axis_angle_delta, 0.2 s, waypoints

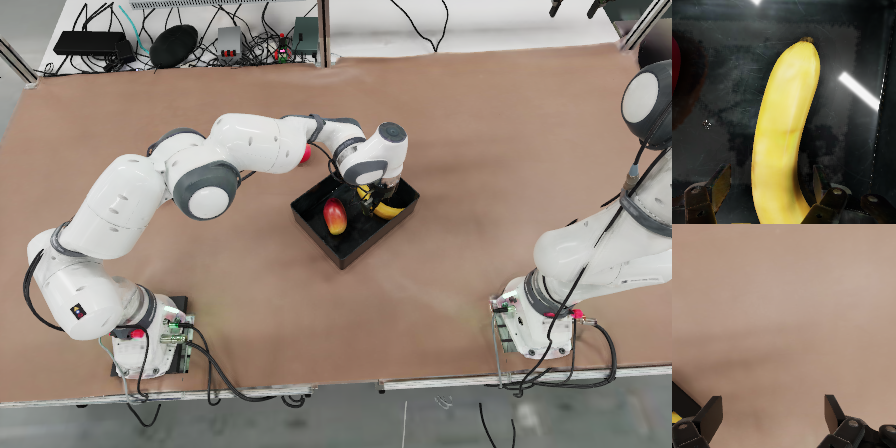R 579 -588 472, -5 2 -100, -6 -100 -2, 84. L 319 -135 24, -2 3 -100, 67 -74 -3, 69. Camera -249 9 1076, 44 -1 -90, -4 -100 -1

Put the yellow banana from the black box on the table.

right gripper: 8.4
left position: 0.4 -0.7 -1.1; rotation: -0.62 -0.72 0.31 1.6; gripper: 6.8
